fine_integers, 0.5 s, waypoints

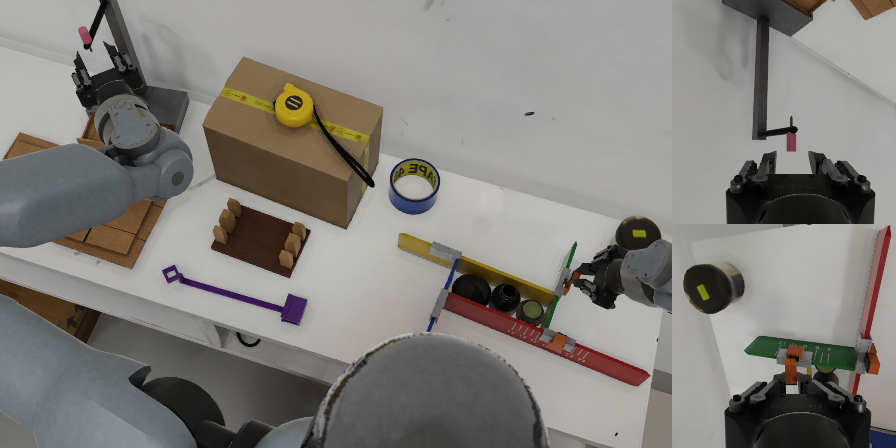R 512 -170 118, 28 31 -91, -96 6 -27, 14. L 524 628 320, 65 69 -31, -73 68 0, 39. Camera -80 18 1300, 42 15 -90, 34 -94 0
51248,-16961,11803,-18974,19357,383,1424,52389,62796,32003,-7676,17629,5528,3939

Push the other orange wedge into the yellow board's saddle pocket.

50852,-16894,11344,-18987,19356,350,0,52383,62765,32075,-7673,17631,5522,3974
